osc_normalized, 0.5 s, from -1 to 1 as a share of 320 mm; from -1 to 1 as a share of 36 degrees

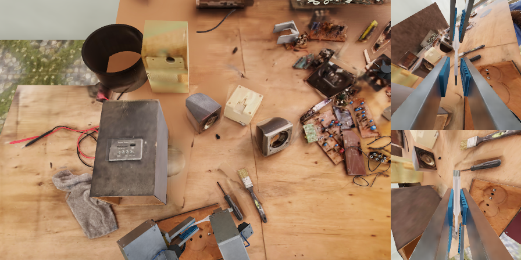R 463 -168 166, 62 4 -78, -76 -23 -61, 9. L 453 -92 154, 44 -82 -36, -82 -22 -52, 16. Base. Camera 438 -105 803, 39 -6 -92, -17 -99 -1

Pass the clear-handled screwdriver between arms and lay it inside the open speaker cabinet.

[0.001, 0.000, 0.001, -0.006, -0.004, 0.006, 0.19, -0.001, -0.001, -0.001, 0.000, 0.000, 0.000, 1.00, 0.000, 0.000, 0.000]
